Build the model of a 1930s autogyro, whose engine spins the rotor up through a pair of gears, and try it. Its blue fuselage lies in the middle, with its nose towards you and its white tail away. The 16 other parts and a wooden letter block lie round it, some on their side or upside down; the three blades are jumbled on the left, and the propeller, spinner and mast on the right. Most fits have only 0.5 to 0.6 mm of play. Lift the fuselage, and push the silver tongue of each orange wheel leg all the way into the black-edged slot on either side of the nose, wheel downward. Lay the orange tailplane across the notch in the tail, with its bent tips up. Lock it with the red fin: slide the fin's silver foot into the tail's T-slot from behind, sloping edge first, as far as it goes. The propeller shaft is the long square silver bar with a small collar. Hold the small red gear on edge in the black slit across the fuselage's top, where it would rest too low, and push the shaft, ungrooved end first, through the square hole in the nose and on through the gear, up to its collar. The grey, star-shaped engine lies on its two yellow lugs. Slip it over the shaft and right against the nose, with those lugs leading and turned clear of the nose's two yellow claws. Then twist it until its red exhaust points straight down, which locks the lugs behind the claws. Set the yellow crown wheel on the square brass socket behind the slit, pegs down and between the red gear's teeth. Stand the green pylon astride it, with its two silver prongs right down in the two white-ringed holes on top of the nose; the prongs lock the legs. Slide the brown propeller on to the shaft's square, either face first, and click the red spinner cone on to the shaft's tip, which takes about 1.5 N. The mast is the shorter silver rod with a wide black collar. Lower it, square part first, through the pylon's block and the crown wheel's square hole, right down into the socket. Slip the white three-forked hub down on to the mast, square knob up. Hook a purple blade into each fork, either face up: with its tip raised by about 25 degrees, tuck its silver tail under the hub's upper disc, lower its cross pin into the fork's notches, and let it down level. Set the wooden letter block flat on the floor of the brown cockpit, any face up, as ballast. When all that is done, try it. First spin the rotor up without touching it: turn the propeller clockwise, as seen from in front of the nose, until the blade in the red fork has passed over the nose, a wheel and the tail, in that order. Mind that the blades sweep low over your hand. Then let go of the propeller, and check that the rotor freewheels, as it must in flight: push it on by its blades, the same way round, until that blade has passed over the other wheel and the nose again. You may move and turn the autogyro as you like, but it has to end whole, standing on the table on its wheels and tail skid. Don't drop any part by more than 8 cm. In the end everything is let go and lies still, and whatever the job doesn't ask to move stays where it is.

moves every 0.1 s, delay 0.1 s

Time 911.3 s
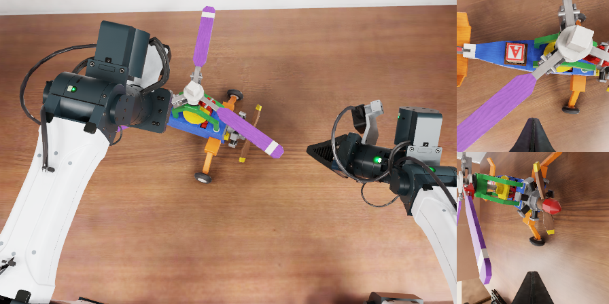C569 R538685322422550538554584501000 L466669336508590543598501480000

L489513514499496500500
L492512513
L492514510
L492518508497498500500
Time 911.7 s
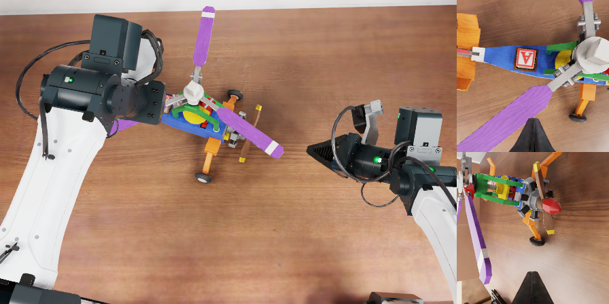C569 R538685322422550538554584501000 L464669339507589545598501482000

L493520507497498500500
L493522506496498500500
L493523504496498500500
L494523502495499500500
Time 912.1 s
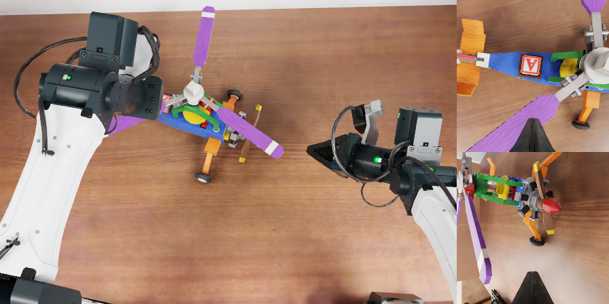C569 R538685322422550538554584501000 L463670341507588546599501484000

L495522500495499501500
L495520500495499501500
L496520500495499500500
L496520500495499500500
L496519500495499500500
